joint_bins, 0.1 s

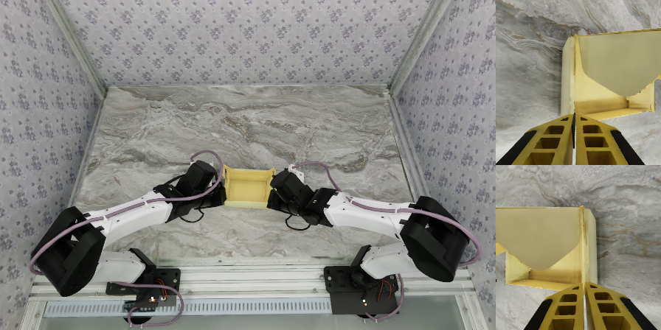R joints 51 76 35 -12 11 60, 228 -72 64, 51 33 -79, -9 -90 -44, 0. L joints -42 73 34 -12 2 -43, 239 92 67, 44 -42 -79, -7 -89 44, 0. Camera -186 15 942, 52 -1 -86, -1 -100 0

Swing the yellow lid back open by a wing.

128 128 128 127 128 128 0 128 128 127 128 128 128 0
